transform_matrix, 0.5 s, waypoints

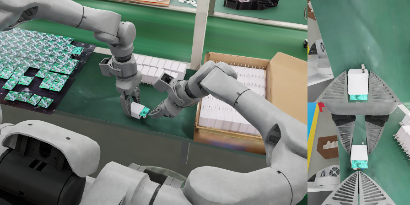R 513 59 28, 6 57 -82, 100 -9 1, 0. L 521 141 21, -1 -9 -100, 100 -9 0, 53. Camera -192 -234 949, 62 25 -75, 38 -93 0
right matrix: 0.067 0.996 0.056 0.513 0.816 -0.087 0.572 0.059 0.574 0.008 -0.818 0.028; gripper: 0.000
left matrix: 0.089 0.996 -0.010 0.521 0.991 -0.090 -0.094 0.141 -0.095 -0.001 -0.995 0.021; gripper: 0.053

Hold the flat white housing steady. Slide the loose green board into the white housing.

right matrix: 0.067 0.996 0.056 0.515 0.816 -0.087 0.572 0.078 0.575 0.008 -0.818 0.028
left matrix: 0.089 0.996 -0.010 0.521 0.991 -0.089 -0.096 0.141 -0.096 -0.002 -0.995 0.021; gripper: 0.047
